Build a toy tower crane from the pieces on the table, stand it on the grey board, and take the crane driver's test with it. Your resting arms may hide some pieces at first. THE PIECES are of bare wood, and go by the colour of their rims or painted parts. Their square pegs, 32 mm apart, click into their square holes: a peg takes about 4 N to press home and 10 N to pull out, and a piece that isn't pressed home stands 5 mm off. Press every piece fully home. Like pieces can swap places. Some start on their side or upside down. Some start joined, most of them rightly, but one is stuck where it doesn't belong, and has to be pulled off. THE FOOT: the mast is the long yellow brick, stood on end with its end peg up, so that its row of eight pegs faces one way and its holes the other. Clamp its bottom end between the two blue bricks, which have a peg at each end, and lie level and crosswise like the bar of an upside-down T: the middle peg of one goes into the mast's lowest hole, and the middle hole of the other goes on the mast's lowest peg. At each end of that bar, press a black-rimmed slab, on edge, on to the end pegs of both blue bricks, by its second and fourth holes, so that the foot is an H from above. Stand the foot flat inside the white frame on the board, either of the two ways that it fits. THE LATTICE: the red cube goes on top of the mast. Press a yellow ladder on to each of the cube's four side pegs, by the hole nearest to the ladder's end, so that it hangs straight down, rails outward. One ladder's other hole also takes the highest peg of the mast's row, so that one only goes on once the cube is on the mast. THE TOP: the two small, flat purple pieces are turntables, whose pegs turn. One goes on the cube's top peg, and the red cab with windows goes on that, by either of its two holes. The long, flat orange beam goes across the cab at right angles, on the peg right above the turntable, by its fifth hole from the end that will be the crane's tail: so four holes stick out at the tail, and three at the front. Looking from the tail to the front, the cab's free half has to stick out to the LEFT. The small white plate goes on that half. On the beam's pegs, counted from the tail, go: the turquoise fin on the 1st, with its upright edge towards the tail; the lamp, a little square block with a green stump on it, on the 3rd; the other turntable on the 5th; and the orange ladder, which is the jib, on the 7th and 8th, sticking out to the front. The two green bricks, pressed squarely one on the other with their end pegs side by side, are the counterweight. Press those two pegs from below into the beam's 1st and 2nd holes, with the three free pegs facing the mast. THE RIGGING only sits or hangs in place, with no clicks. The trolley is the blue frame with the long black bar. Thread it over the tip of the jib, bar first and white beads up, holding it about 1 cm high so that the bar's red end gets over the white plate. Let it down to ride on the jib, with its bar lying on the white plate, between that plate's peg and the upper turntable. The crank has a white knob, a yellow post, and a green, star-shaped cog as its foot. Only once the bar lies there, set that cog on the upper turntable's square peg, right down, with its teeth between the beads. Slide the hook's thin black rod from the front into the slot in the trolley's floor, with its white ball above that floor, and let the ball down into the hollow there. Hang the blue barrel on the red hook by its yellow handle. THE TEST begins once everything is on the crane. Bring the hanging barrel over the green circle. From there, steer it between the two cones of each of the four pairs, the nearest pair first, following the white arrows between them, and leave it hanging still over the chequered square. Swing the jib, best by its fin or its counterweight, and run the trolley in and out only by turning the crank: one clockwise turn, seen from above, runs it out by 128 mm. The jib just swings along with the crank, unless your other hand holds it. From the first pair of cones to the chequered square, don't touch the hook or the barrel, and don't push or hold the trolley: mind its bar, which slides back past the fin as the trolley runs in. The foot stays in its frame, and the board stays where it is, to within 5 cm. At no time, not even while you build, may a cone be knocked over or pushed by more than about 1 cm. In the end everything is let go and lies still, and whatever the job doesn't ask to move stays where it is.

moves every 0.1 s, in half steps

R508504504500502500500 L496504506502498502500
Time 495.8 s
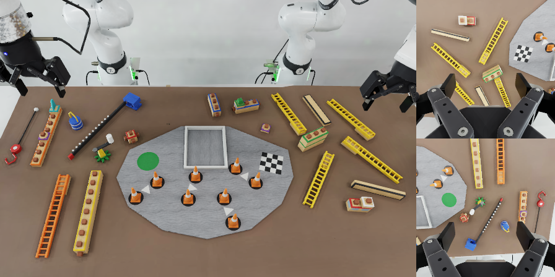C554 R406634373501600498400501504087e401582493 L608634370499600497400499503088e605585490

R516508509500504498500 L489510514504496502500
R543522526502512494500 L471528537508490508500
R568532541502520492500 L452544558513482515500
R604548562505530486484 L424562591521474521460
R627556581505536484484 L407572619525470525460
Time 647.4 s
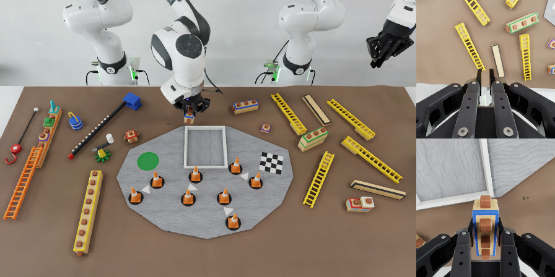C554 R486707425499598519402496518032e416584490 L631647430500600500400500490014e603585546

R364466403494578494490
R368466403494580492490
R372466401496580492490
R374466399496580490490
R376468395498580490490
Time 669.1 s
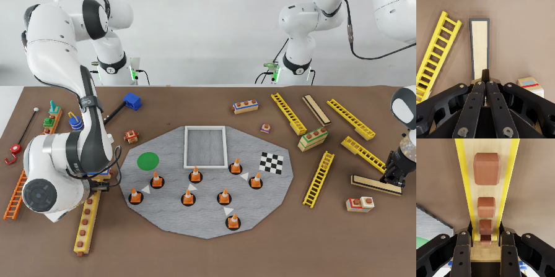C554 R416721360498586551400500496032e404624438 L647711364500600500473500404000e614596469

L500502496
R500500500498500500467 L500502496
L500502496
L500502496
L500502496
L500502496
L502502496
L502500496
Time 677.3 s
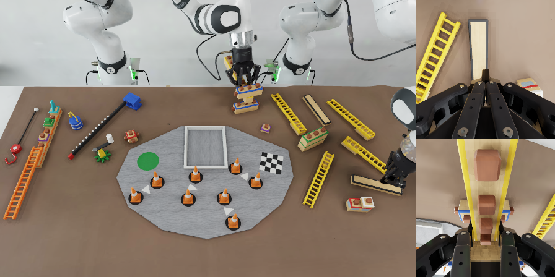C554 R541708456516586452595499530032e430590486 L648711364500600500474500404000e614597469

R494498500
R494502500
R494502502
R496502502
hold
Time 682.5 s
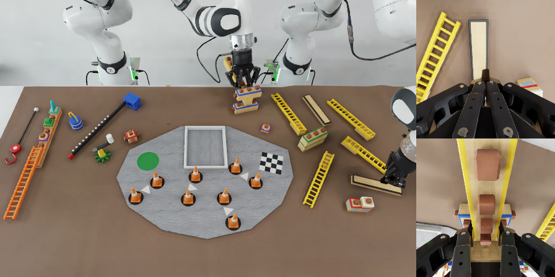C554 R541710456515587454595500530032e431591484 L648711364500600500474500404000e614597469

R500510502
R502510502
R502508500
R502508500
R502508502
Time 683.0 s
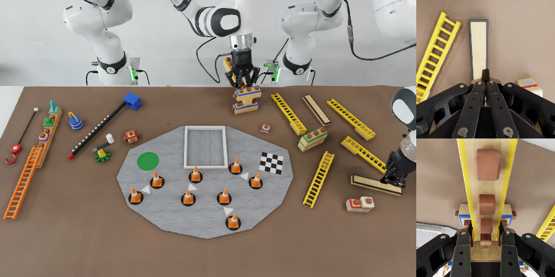C554 R540711456515587453595500530032e431591484 L648711364500600500474500404000e614597469

R502508502
R502508502
R504506502
R504504502
R504502502
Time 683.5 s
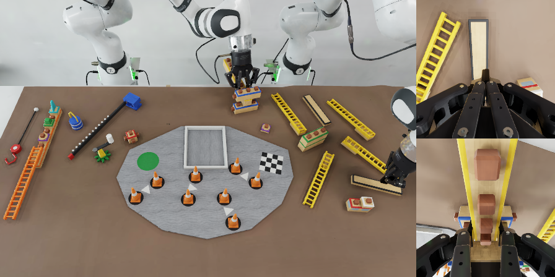C554 R540712456515587453595500530032e431591484 L647711364500600500474500404000e614597469

R504500500
R504500500
R504500500
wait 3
R500508500
R498516502
R496522502498500500490
R494530504
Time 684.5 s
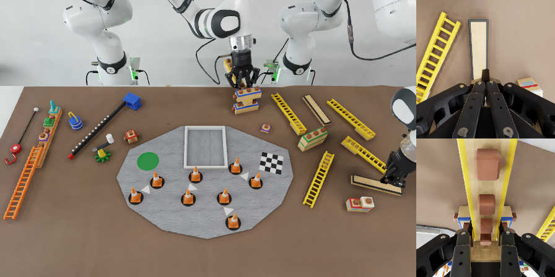C554 R541712456516586452595498530032e431591483 L647711364500600500474500404000e614597469

R492532506498500498490
R490532508498500496490
R488528508504500496490
R484528509510500498490
R484528509514500503490
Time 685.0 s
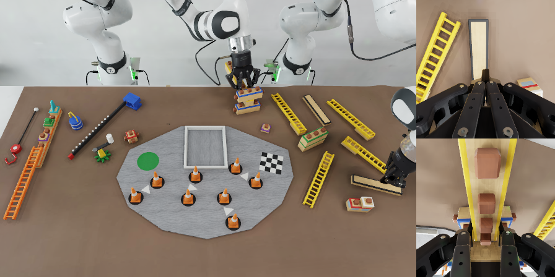C554 R542712456520585451595495530032e432592483 L647711364500600500474500404000e614597469

R482526509516500507490
R480526511514500513490
R480526511511500516490
R480528511505500518490
R479528513499500516490
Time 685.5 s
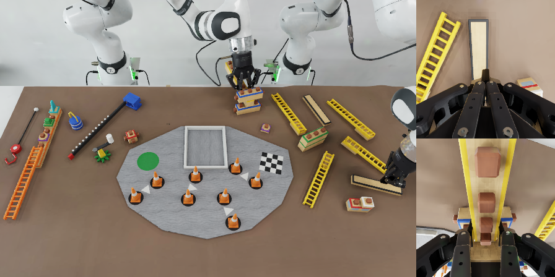C554 R542712456518586453595497530032e432592483 L647711364500600500474500404000e614597469

R479530513496500512490
R479530513494500506490
R480528511500500502490
R480528509504502500490
R480526509508502502490
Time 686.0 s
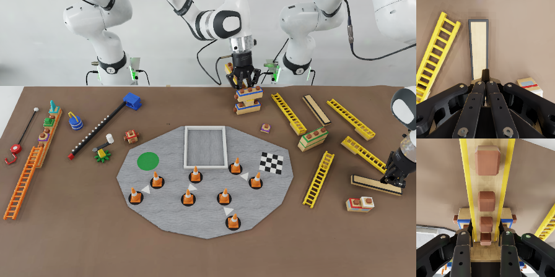C554 R542713456518585450595498530032e433592483 L647711364500600500474500404000e614597469

R480526507510500504490
R480526507510500504490
R480526507510500504490
R480526509510500504490
R480526509508500504490
R480526509508500506490
R480526509508500506490
R480526509508500506490
R480526509508500506490
R480526509508500506490
R480526509508500506490
R478528509508500506490
R476532511508500506490
R476534511506500506490
R473538513504500506490
R473540513504500502490
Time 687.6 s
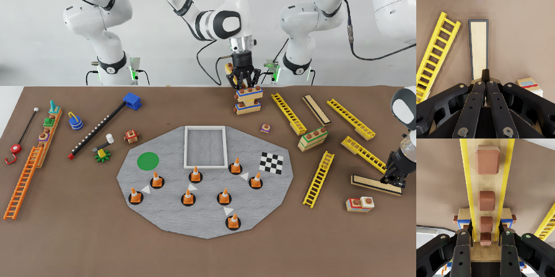C554 R543713456518585450595497530032e433592483 L647711364500600500474500404000e614597469

R473542513502500498490
R473540513508500498490
R472536511514500501490
R472532507516500507490
R472528505516502511490
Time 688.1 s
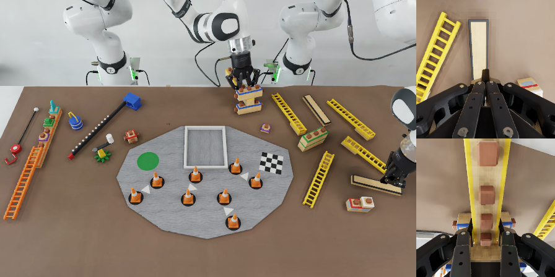C554 R543714457521585452595494531032e433592482 L647711364500600500474500404000e614597469

R470526505511502516490
R472526505509502518490
R472526505501502518490
R474528505497502518490
R474528505493502514490
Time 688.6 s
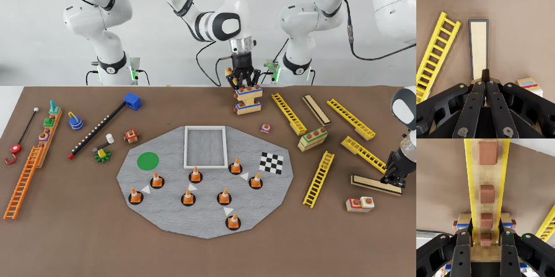C554 R543714457518586453595497530032e433592482 L647711364500600500474500404000e614597469

R474530505494502508490
R474530505498500504490
R474530505502502500490
R474528505506502504490
R474526507508502506490
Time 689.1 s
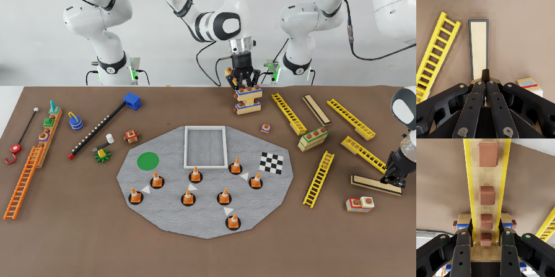C554 R542715457518585451595497530032e433593482 L647711364500600500474500404000e614597469

R474524505508500506490
R474524507508500506490
R474524507508500506490
R474524505508500506490
R474524505508500506490
R474524507508500506490
R474524507508500506490
R474524507508500506490
R474524507508500506490
R474524505508500506490
R478512503508500506490 L500492502
R482498499508500506490 L500484504
R486490497508500506490 L502474510500500500540
R488482496506500506490 L503468516500500500540
R488478496504500506490 L503478522502500500540
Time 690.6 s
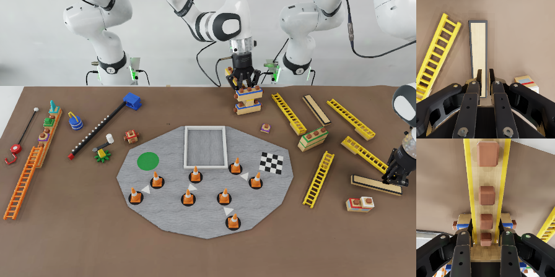C554 R542714456517587453595497530032e433592482 L648707364501600498474499404020e614596471

R488474498 L505488524502500500540
R490458500 L503502520504502500540
R490442502 L503512514504502500533
R488420500 L502512508504502500520
R484402495 L504510504502502500508
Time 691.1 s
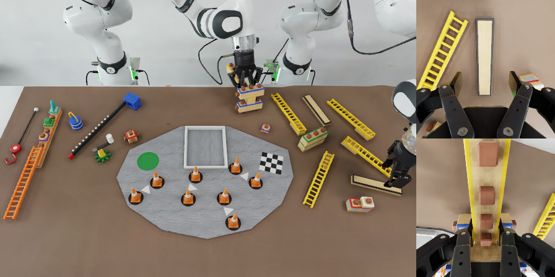C554 R544710457517588456596496529032e431591483 L648707366500600499474499403072e614594472

R485394479494504498490 L504506502
R487390465494508492490 L504504500
R497396432497520478490 L504504500
R508404404501526466490 L504504498
R519412373508536454490 L504502498
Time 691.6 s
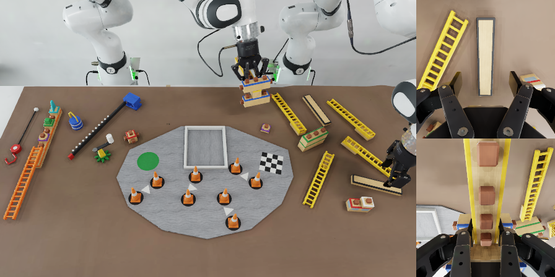C554 R547693446525586455596483520032e426587489 L648708366500600499474499403072e614594472

R526418353514544447490 L504502498
R534422345518546443490 L504502498
R542424347520546439490 L504502498
R545436370522538445490 L504502498
R548448386522532451490 L502502498
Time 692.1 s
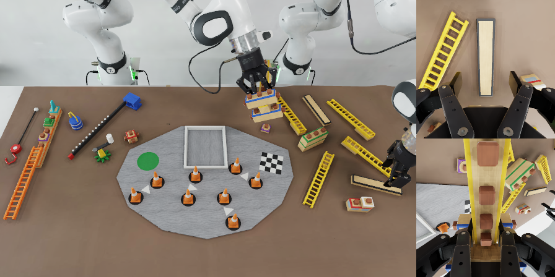C554 R553680418543578454585448490032e424589482 L648708367500600499473500404072e614594472

R541464422517522465490 L502502498
R534472447511514474490
R525478477507508486490
R516480493502504492490
R510478500
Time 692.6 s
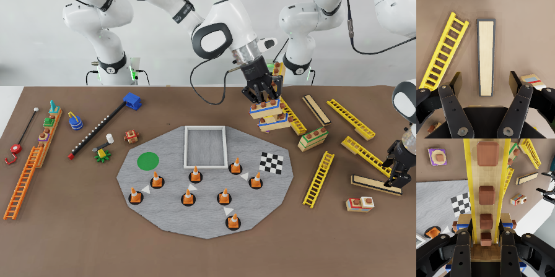C554 R556678408548576456577439479032e425592475 L648708367500600499473500404072e614594472

R508478502
R508478504
R508478504
R506482504
R504486504
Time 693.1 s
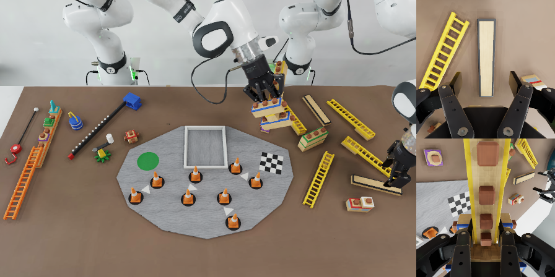C554 R558676409549575456576438479032e425592475 L648708367500600500473500404072e614594472

R500492502
R496496502
R494498502
R494498502
R494498502
R494498502
R494498502
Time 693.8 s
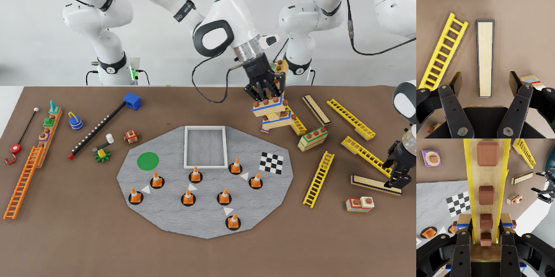C554 R558675409550575456575438479032e425592476 L648708366500600499473500404072e614595472

R494500502
R494502502
R494504502
R494504500
R496502500
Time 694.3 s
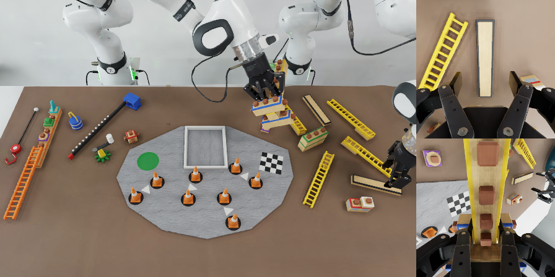C554 R558675409550575456576438479032e425592476 L648708366500600499473500404072e614595472

hold
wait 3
L500508502
L500516502
L500536500
L500554500
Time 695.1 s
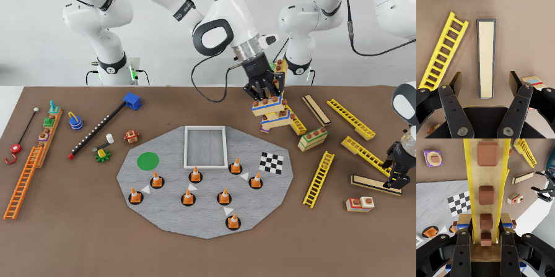C554 R557675409549575456576438479032e425592476 L648710367500600501473501404072e614595471

L500564498
L500566496
L498556498
L498542500
L498526500
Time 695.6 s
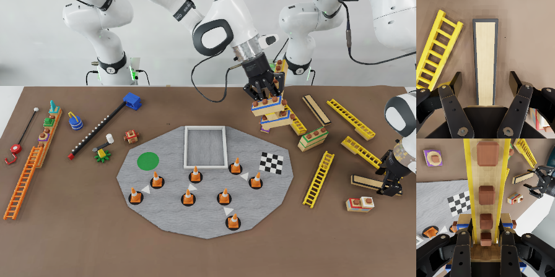C554 R557675409549575456575438479032e424592476 L648720366501600502473502404072e615599466

L498516500
L498506502496500502472
L496504502496500502472
L496502502496500502465
L496504502496498502481
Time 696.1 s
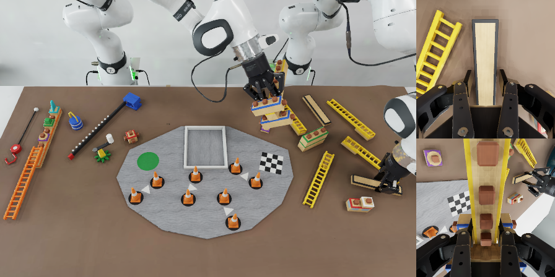C554 R557675409549575456575438479032e424592476 L649721366501600502473502404040e615599466

L496504502496498502490
L496502502
L496500502
L494498502
L494496502
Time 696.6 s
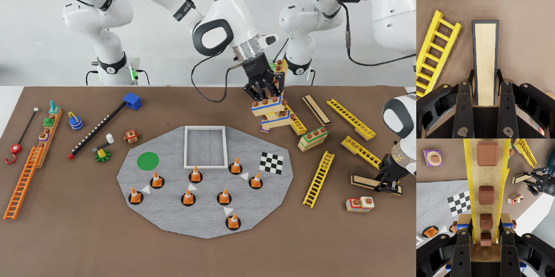C554 R557675409549575456575438479032e424592476 L649722366501600500473501404033e615599466

L494496502
L496494502
L496494502
L498494502
L498496502
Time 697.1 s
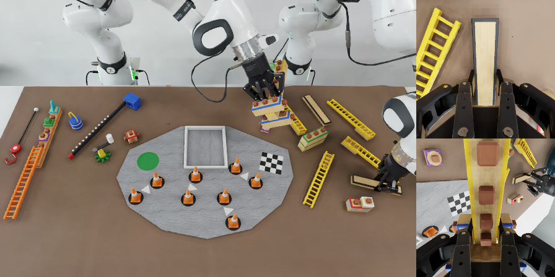C554 R557675409549575456576438479032e424592476 L648722366500600500474500404033e615599466

hold
hold
hold
hold
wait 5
L500500500500500500467
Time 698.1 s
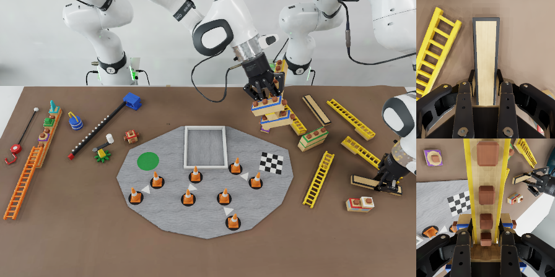C554 R557675409549575456576438479032e424592476 L648722366500600500474500404033e615599467

L500500500500500500467
L500500500500500500468
L500500500500500500469
L500500500500500500469
L500500500500500500469
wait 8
L500496500
L500492500
R500502500 L500476500
L500460500
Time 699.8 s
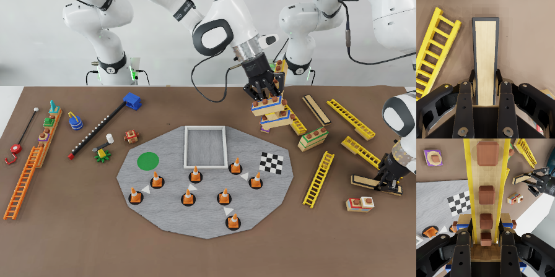C554 R557675409549575456576438479032e424592476 L648721366500600499474499404031e615598467

L492436506502500502490
L482418511504500506490
L455404522507500516490
L433396529509500524490
L404392542513500535490
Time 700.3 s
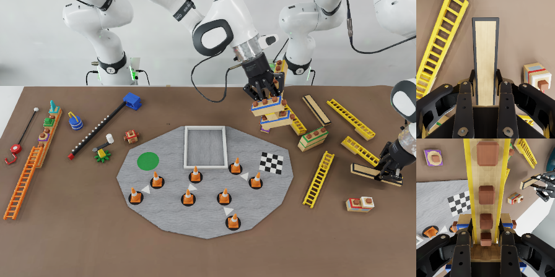C554 R557676409549575456576438479032e424592476 L640706370490600502474500403031e614593474

L384392550514500543490
L372392555514500547490
L372392557514500549490
L374392559516500549490
L376392561516500549490
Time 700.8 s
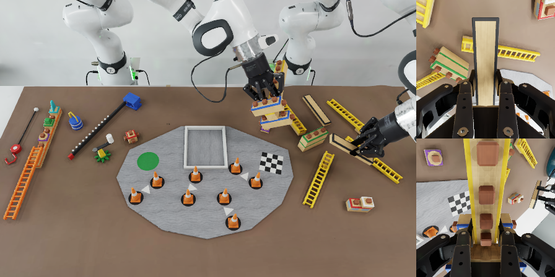C554 R557676409549575456576438479032e424592476 L613686380459590511474500403031e611588483

L376394559516500549490
L376394559516498549490
L378400559518498549490
L380404561518498547490
L388428560519496539490
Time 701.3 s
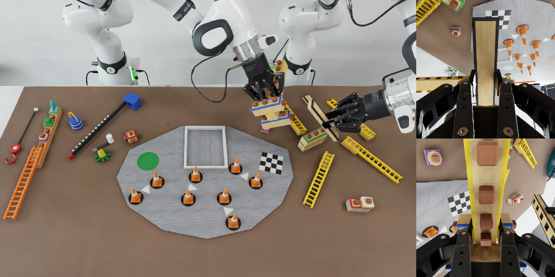C554 R557676409549575456576438479032e424592476 L587665390431570519472498404031e610585490

L396446556517496531490
L416478547513496519490
L432500539512496510490
L453512530510494504490
L467518519508494498490
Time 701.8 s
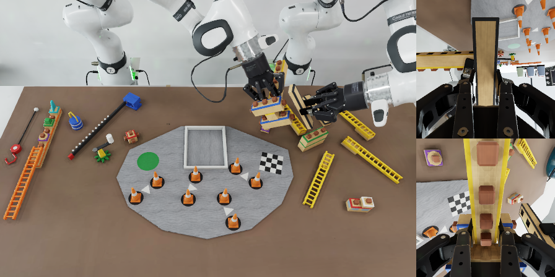C554 R557676409549575456576438479032e424592476 L572662398422558523471499404031e608584494

L482516509506494496490
L490510504504494494490
L496506500504494494490
L498502498504492494490
L500502498504492496490
L500502498504494496490
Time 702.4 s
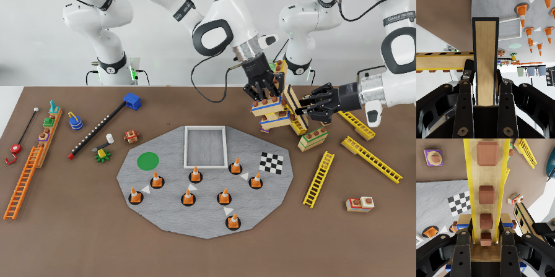C554 R557676409549575456576438479032e424592476 L570663399422558523472500404031e607583495

L500502498504494494490
L500502498504494496490
hold
hold
hold
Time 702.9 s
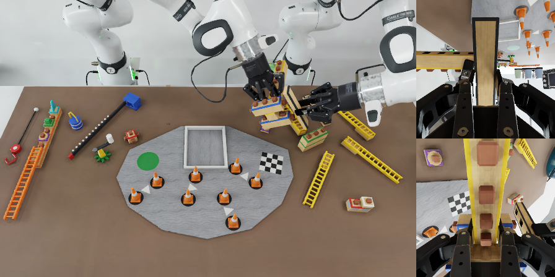C554 R557676409549575456576438479032e424592476 L569663398422559522475502403031e607583496

hold
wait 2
L502500502490496504490
L502498502480490507490
L496500508474482509490
L493502516474478509490
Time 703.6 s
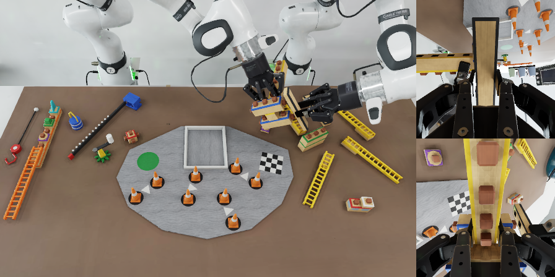C554 R557676409549575456576438479032e424592476 L569664397420558512481495402031e606582500

L493502522474476509490
L495500522476476507490
L495500518482482505490
L495498514486490503490
L494498508490496502490
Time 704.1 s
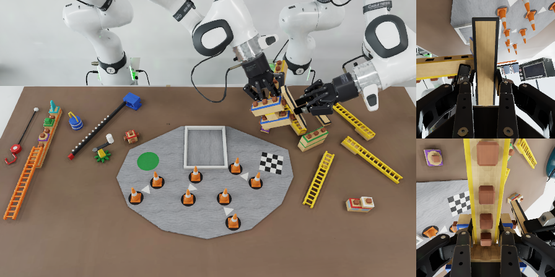C554 R557676409549575456576438479032e424592476 L568665400418557496494485401031e604580512

L492500502492500502490
L492502498494502504490
L492502496494502504490
L496502496494502504490
L498504496494502502490
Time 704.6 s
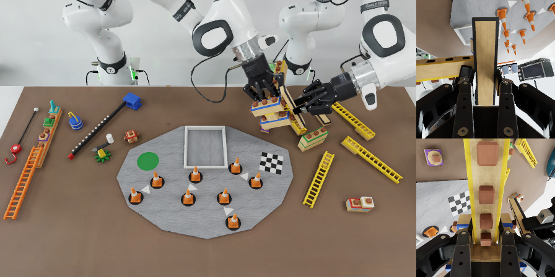C554 R557676409549575456576438479032e424592476 L568666401418557495496484401031e603580513

L498504496494502502490
L498504496494504504490
L494498496494504504490
L492492496494504504490
L490490498494504504490
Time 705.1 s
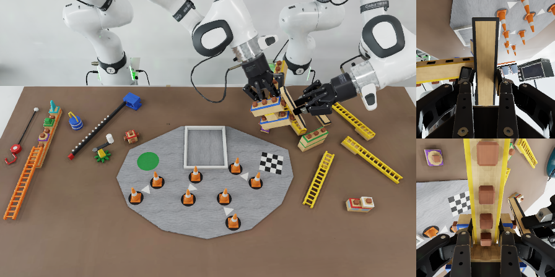C554 R557676409549575456576438479032e424592476 L568666401418557494496484401031e603580513

L486486497494504504490
L486484497494504504490
L484482497496504504490
L484482499496504504490
L484482499
L486488497
